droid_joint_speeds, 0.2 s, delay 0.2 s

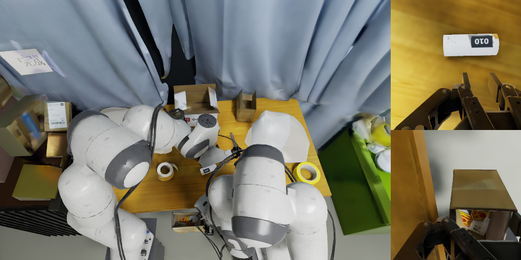R joints 85 22 -8 -175 0 208 -14, 78 -13 -25, 8 18 -98, -100 -2 -8, 67. L joints -21 11 -20 -144 8 155 -71, 342 -13 71, 0 0 -100, -36 93 0, 30. Camera -120 28 1127, 51 0 -86, 1 -100 0

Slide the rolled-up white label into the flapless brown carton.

[0.00, 0.00, 0.00, 0.00, 0.00, 0.00, 0.00, 0.24, -0.01, 0.00, 0.01, 0.01, 0.00, 0.00, 0.00, 0.65]
